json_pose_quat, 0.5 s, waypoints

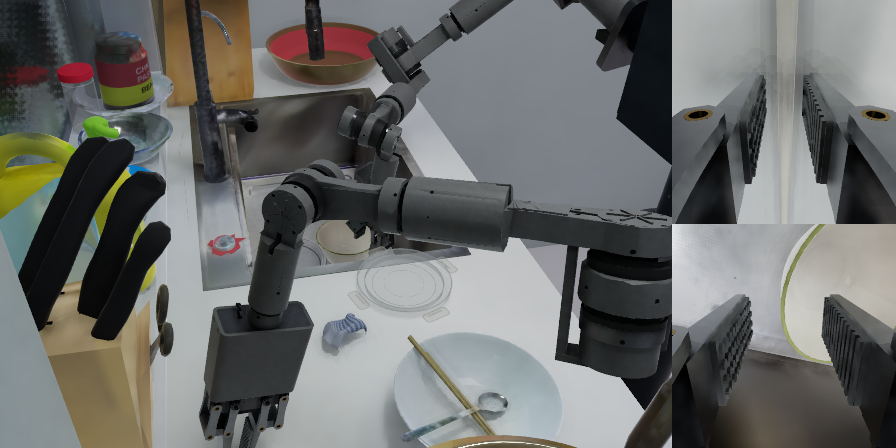R 433 -233 -102, 0 -41 -91, 46 -81 36, 36. L 714 282 26, 24 5 -97, -95 -19 -25, 19. Camera 684 747 676, -15 -79 -59, -98 19 0
{"right": {"position": [0.433, -0.233, -0.102], "rotation": [0.202, 0.950, 0.233, -0.051], "gripper": 0.036}, "left": {"position": [0.714, 0.282, 0.026], "rotation": [0.096, -0.766, 0.631, -0.078], "gripper": 0.019}}

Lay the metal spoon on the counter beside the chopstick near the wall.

{"right": {"rotation": [0.203, 0.950, 0.233, -0.050], "gripper": 0.038}, "left": {"position": [0.640, 0.288, 0.111], "rotation": [0.066, -0.639, 0.764, -0.061], "gripper": 0.020}}
